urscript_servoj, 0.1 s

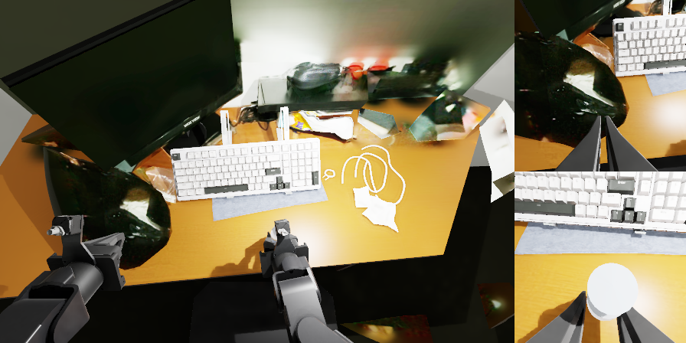R joints 15 10 52 -100 -1 -43 27, 362 -21 60, 79 14 -60, 18 -98 0, 29. L joints -25 -61 -44 137 46 60 -7, 327 291 180, 77 -1 -64, -1 -100 1, 5. Torso joints 18. Base. Camera 218 24 624, 50 0 -87, -1 -100 0
servoj([0.2606, 0.1758, 0.9158, -1.7484, -0.0149, -0.7503, 0.4798]) # right
rq_move(181) # right
servoj([-0.4332, -1.0729, -0.7666, 2.3902, 0.8098, 1.0436, -0.1234]) # left
rq_move(243) # left
set_torso([0.018])
set_base([0.000, 0.000, 0.0000])

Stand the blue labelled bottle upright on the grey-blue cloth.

servoj([0.2615, 0.1712, 0.9158, -1.7472, -0.0164, -0.7503, 0.4797]) # right
rq_move(198) # right
rq_move(242) # left
set_base([0.000, 0.000, 0.0006])
